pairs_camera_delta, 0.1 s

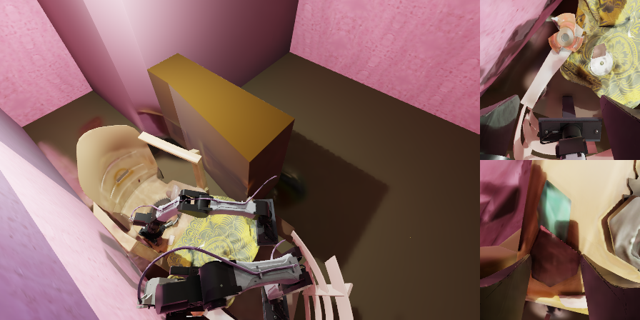R -448 423 1270, -40 60 69, 36 -59 72, 51. L -139 395 678, -49 51 71, -5 -83 56, 87. Camera 1327, 0 -58 -82

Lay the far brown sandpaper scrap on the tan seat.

R: position x=-5 y=-5 z=+3 rotation rx=+0.9 ry=+0.0 rz=+1.3 grip=-20 | L: position x=+0 y=+0 z=+0
